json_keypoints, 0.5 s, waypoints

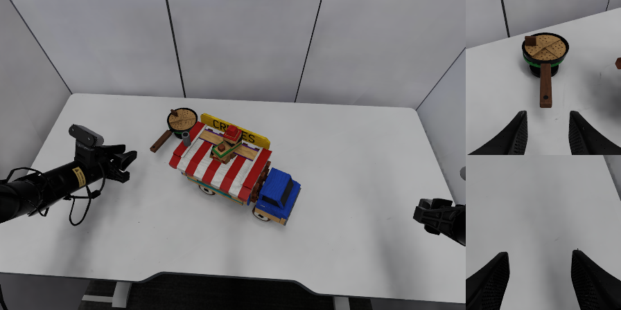R 233 -344 258, 66 -10 -75, -16 -99 -1, 47. L 384 278 140, 78 -40 -48, -45 -90 2, 31. Camera 20 -8 695, 56 4 -83, 7 -100 0
{"right": {"points": [153.8, -332.2, 347.2, 238.2, -311.2, 258.0, 227.4, -377.5, 257.4]}, "left": {"points": [290.8, 325.2, 197.8, 373.0, 254.6, 140.2, 395.9, 300.5, 139.4]}}

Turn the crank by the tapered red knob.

{"done": true}
